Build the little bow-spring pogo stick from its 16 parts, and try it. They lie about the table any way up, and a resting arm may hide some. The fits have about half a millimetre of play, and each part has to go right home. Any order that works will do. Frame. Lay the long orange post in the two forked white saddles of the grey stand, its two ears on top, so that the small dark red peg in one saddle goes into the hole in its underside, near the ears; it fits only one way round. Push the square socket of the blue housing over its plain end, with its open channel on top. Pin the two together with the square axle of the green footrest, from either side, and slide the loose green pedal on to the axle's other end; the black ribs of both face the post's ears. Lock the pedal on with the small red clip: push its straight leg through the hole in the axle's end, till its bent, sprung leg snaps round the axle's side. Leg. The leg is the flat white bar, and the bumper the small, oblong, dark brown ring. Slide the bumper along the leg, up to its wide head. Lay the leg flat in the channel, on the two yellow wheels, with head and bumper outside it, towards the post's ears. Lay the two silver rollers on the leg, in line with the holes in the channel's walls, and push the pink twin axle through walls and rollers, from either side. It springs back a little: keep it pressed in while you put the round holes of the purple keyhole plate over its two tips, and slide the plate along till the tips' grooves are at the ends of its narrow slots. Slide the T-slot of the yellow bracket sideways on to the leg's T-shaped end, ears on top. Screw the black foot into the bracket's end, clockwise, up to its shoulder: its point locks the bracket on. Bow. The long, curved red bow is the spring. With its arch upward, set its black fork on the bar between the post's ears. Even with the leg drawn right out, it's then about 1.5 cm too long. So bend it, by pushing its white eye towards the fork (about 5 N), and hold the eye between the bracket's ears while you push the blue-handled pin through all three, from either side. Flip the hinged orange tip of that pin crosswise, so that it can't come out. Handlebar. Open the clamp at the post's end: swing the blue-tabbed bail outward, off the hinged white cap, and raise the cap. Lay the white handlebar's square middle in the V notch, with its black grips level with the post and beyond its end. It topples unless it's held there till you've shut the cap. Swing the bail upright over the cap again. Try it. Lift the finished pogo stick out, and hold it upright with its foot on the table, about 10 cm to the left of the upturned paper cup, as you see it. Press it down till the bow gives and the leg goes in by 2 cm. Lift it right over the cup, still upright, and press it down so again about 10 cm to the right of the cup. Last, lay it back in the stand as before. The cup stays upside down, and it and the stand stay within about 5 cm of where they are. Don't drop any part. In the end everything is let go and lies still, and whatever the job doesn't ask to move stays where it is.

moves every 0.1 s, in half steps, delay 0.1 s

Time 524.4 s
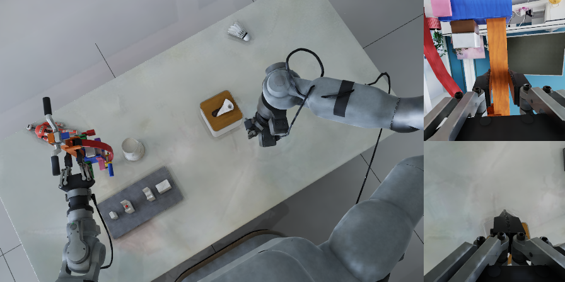C576 R528796327479597490404477482000e622694306 L404777317479510597402501479020e413732159

L499484506
L499484506
L498490504
L498490504
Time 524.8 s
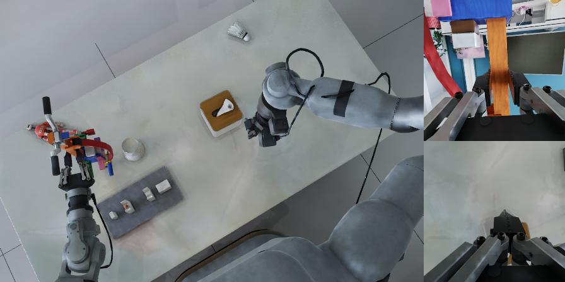C576 R528796327479597490404477482000e622694306 L404776317479509597402501479020e413732159

L498490504
L498490504
L498490504
L499492502
L499494502
L501496503
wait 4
L500516500
L502530501497500501490
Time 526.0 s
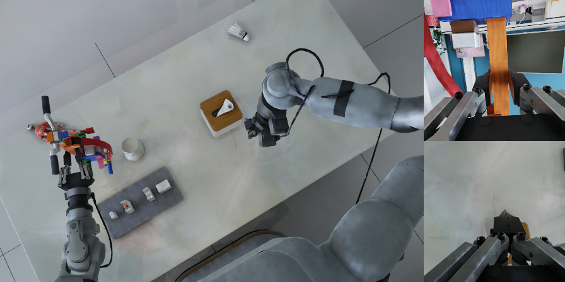C576 R528796327479597490404477482000e622694306 L404775318479508598402501479020e413733159

L500538500
L498530499
L498522499
L498524499
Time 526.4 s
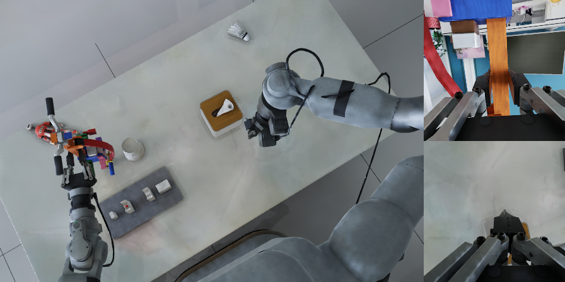C576 R528796327479597490404477482000e622694306 L404780318479508597402500479020e414735161

L499524497
L499528493
L499534491
L501538494
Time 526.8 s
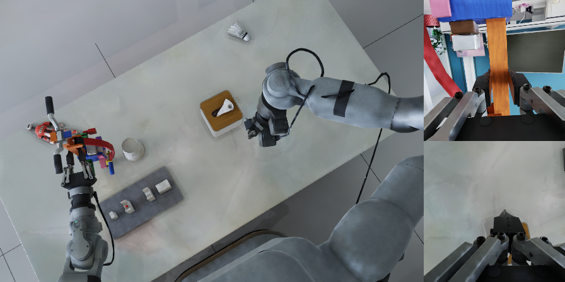C576 R528796327479597490404477482000e622694306 L403781319479507598402501479020e415736161

L501536494
L499530491
L499528491
L501526492
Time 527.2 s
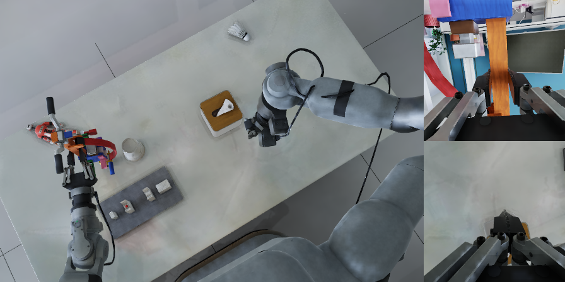C576 R528796327479597490404477482000e622694306 L403782319479507598402501479020e415737162

L501526492
L501524492
L501524492
L501524492
L501524492
L501524492
L501520492
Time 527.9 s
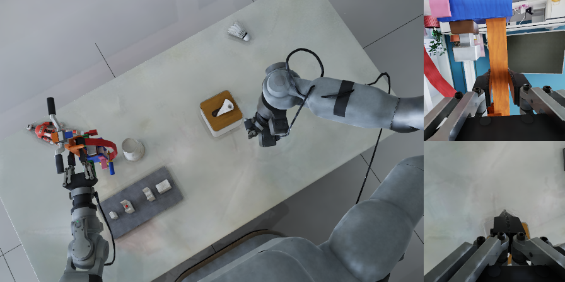C576 R528796327479597490404477482000e622694306 L404783319479507597402500479020e415737162

L501514494
L501512494
L500512496
L500512496
L500512496
L500512496
L500512496
L502510496
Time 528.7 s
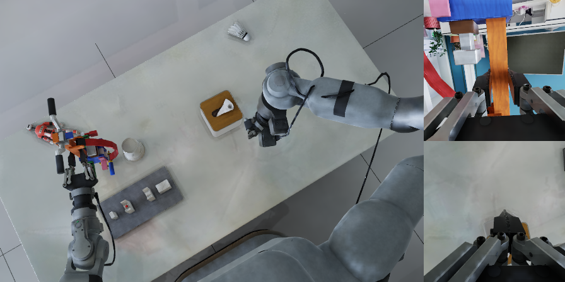C576 R528796327479597490404477482000e622694306 L403784319479508597402500479020e416737162

L502508496
L502508496
L502506496
L502506496
L502506496
L502506496
L502506496
L501504498
hold
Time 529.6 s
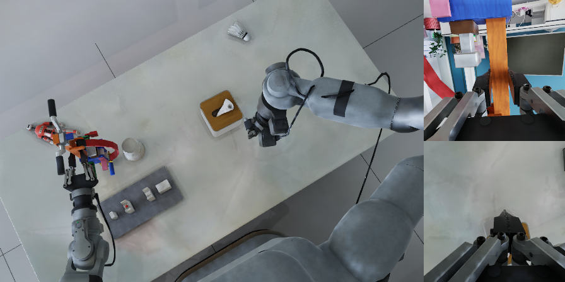C576 R528796327479597490404477482000e622694306 L404785318479509597402500479020e416737162

hold
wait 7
L500504500
L500506500
L502506501
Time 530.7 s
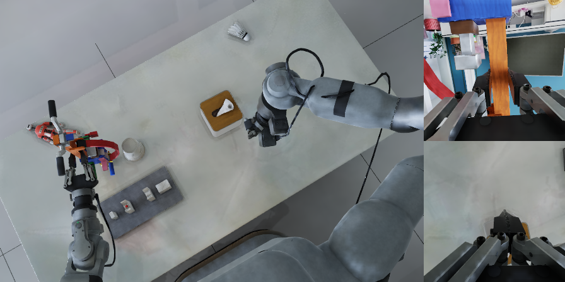C576 R528796327479597490404477482000e622694306 L403786318479509597402500479020e416737162

hold
hold
hold
L501478503
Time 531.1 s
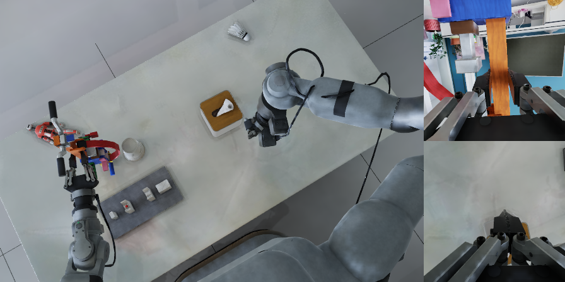C576 R528796327479597490404477482000e622694306 L403786318479509597402500479020e415736161

L501458503
L499434502
L498418506506500502490
L498394506507500503490
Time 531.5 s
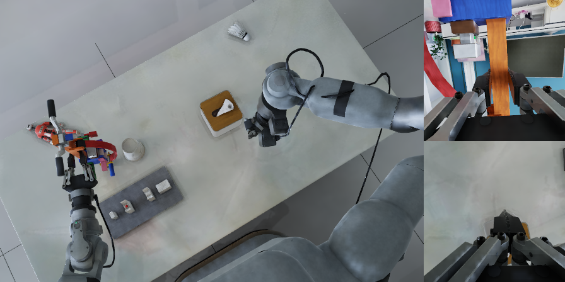C576 R528796327479597490404477482000e622694306 L404780317479511597402500479020e413732159

L499372508506500501490
L504344517510500502490
L511338520512502503490
L544364534512502503490
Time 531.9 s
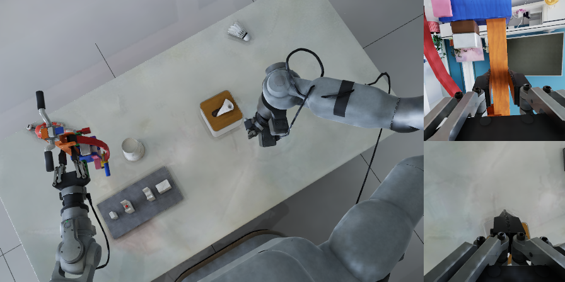C576 R528796327479597490404477482000e622694306 L404761317479514597402500478020e409728158

L569384547512500503490
L583420551512502498490
L575444548511504500490
L566460544509502499490
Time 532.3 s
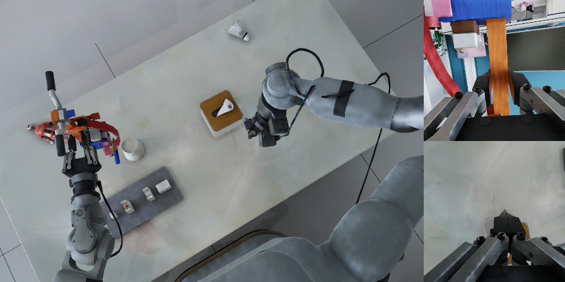C576 R528796327479597490404477482000e622694306 L418752325478513597402499478020e410732164

L542460529509500499490
L544458530509500499490
L550462535508500501490
L569462543509502499490
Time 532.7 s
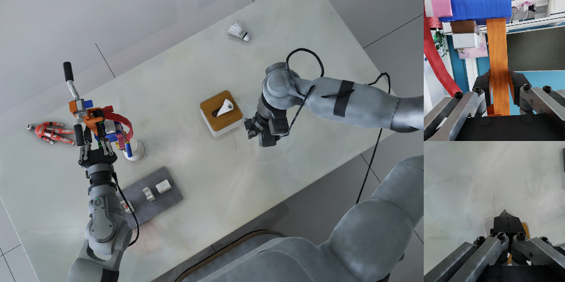C576 R528796327479597490404477482000e622694306 L428751330479512597402499479020e415740171

L538464527509500499490
L537468529509500499490
L546472535508500501490
L565474541510502498490
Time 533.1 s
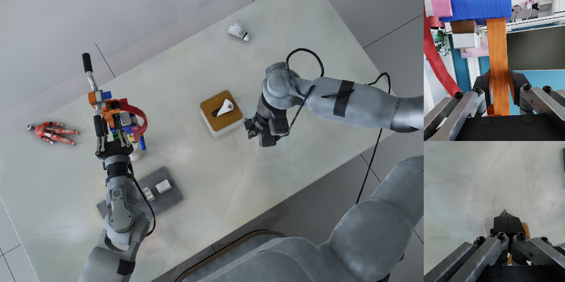C576 R528796327479597490404477482000e622694306 L438752335479512597402498479020e420746178

L550494535509500499490
L539516530507498499490
L525516522505498498490e506508527
L512520514507500499490e495498517
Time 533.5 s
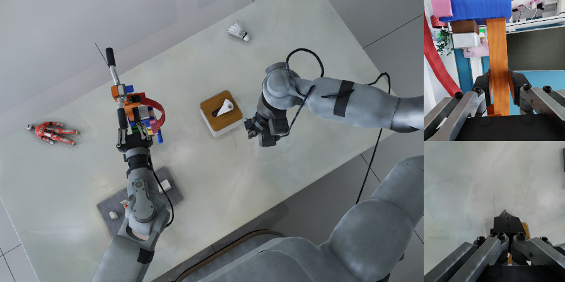C576 R528796327479597490404477482000e622694306 L448759340479512597402500479020e425751184

L500528511508500501490
L495544507
L498546506
L497542507507500499490e495498511
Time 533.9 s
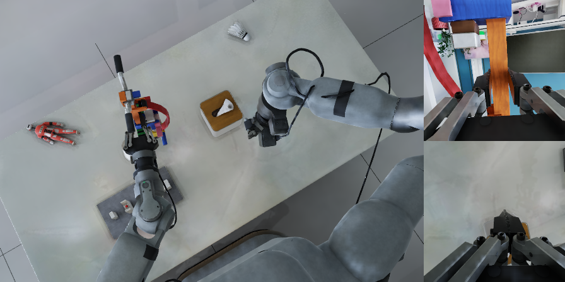C576 R528796327479597490404477482000e622694306 L448771341479511597402499479020e425751185

L494536508e492496514
L492514509
L493502510506498501490
L497500512506498501490
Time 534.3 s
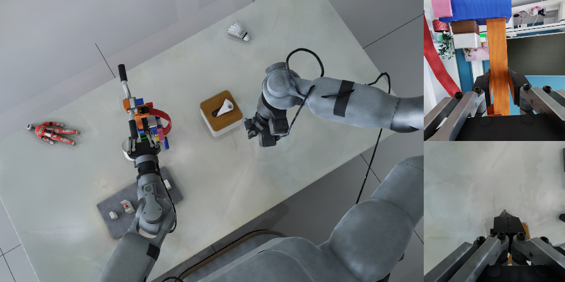C576 R528796327479597490404477482000e622694306 L448780341479510597402499479020e425751187

L497504507e489494515
L494508504e483492514
L496506505
L494506504
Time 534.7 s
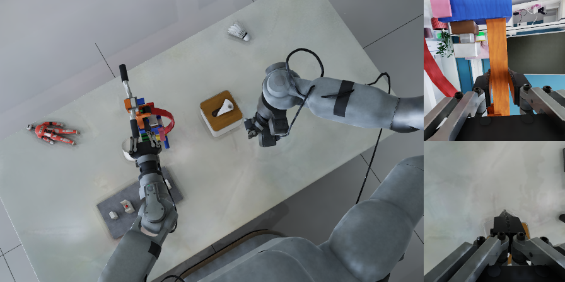C576 R528796327479597490404477482000e622694306 L448783341479509597402499479020e425751188

L496500505
L496498505
L496502505e489494510
L494506504e488494512
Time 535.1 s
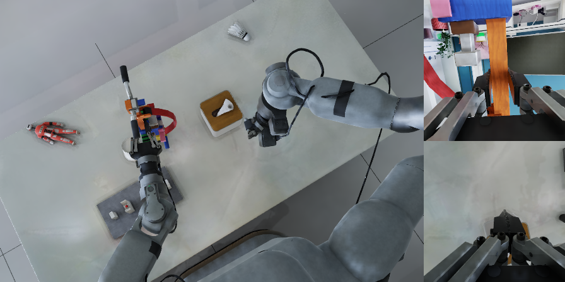C576 R528796327479597490404477482000e622694306 L448785341479509597402500478020e425751189

L497508503
L497502503
L496496505
L496492505
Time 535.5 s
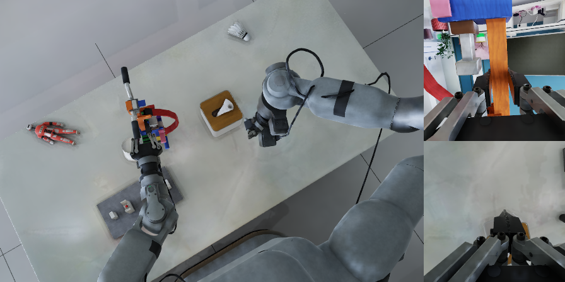C576 R528796327479597490404477482000e622694306 L448787341479509597402499479020e424751190

L494490504
L494490504
L496490505
L496490505
L494490504
L494490504
L496490505
L494490504
L494490504
L494490504
L494468504
L495446502
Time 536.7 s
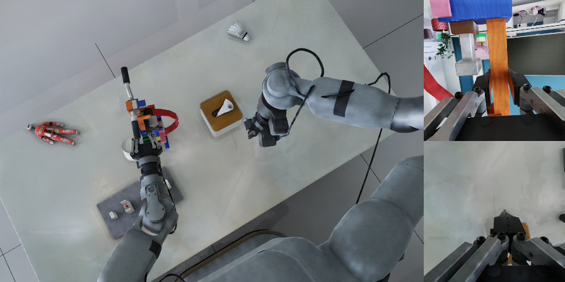C576 R528796327479597490404477482000e622694306 L448786341479510597402499479020e423750190

L496422505
L496412505
L494410489511498485490
L492408473518496473490
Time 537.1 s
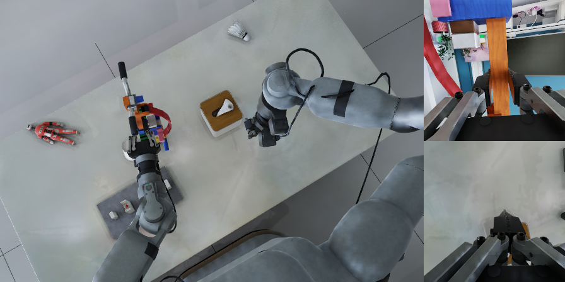C576 R528796327479597490404477482000e622694306 L448776339479511597402502478020e421748187

L492432464521494467490
L491460461522494464490
L490484458520494465490
L488492458519492467490
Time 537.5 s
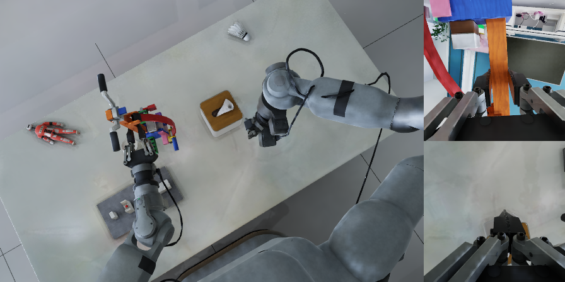C576 R528796327479597490404477482000e622694306 L447771330477506597407529476020e421747178

L490498458521492466490
L490504458521494466490
L483518458519492467490
L483520458519492467490
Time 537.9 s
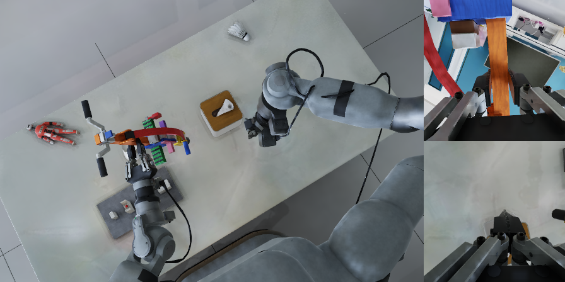C576 R528796327479597490404477482000e622694306 L446776321473502596419554477020e425747168

L485522459519492467490e556512446
L483522458519492467490e568516442
L478524456517490466490
L477522457518490469490
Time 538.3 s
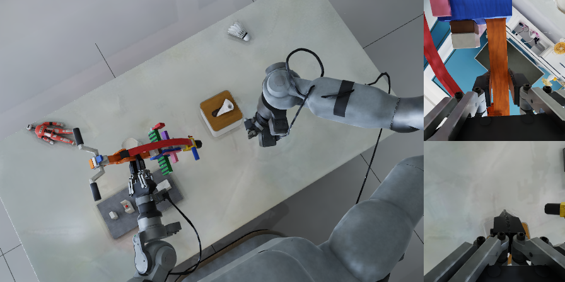C576 R528796327479597490404477482000e622694306 L444785311470500595437575480020e435748159

L481518459519490467490e563508460
L481520457519490467490e573508457
L478522456518490469490
L475522457518490469490
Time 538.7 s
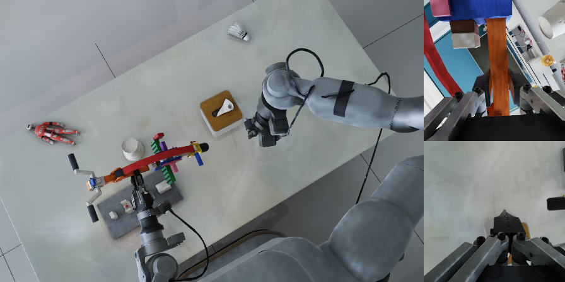C576 R528796327479597490404477482000e622694306 L443792302465499594460591487020e446749151

L479522458517490470490e575504472
L481524457517492470490e585504474
L476532455516490468490
L472532459514490473490
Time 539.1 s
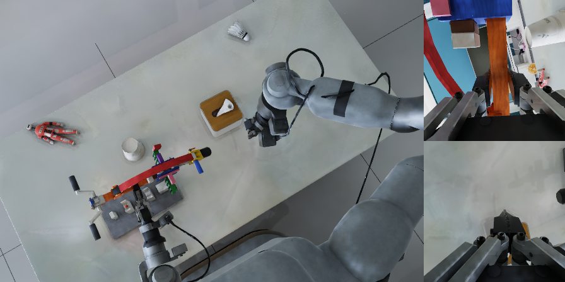C576 R528796327479597490404477482000e622694306 L441800292460499592485599495020e458749147

L482516477511492485490
L487512490508494492490
L488512497507496494490
L487510501505498498490
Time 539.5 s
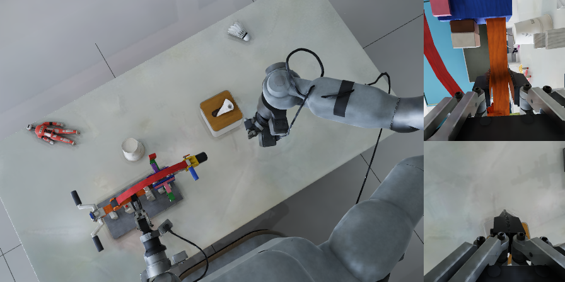C576 R528796327479597490404477482000e622694306 L440807287458500591496600498020e462750147

L486502503506498501490
L487496505506496501490
L489494506506496501490
L488492508507498499490
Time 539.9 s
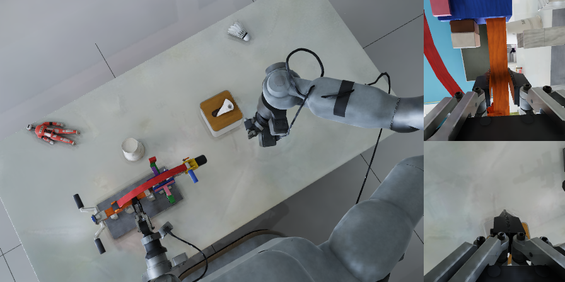C576 R528796327479597490404477482000e622694306 L440811286457500590498600499020e463751148

L486494507504498500490
L486494507506498501490
L488492508506498501490
L488486508
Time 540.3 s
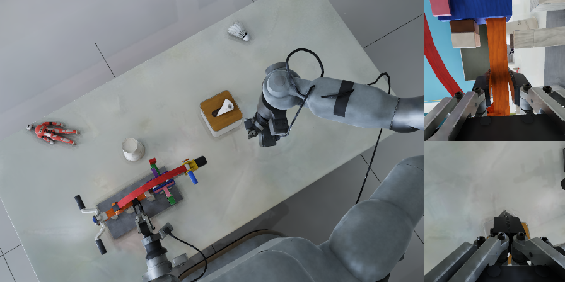C576 R528796327479597490404477482000e622694306 L439814285457500590500600500020e464752149

L487480510506496502490
L489478510506498502490
L489480510e491502505
L489480510
